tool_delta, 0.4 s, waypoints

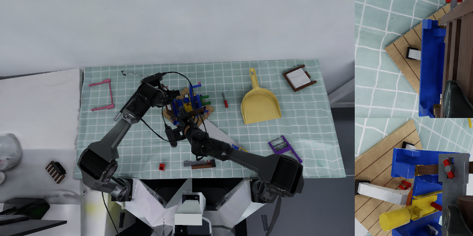R -37 870 280, -28 71 64, -28 -70 66, 19. L -97 849 348, 15 94 29, 95 -22 22, 15. Camera 1062, -6 95 30, 100 6 0

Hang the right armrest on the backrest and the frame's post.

R500496499500503505481 L500500500500500500485
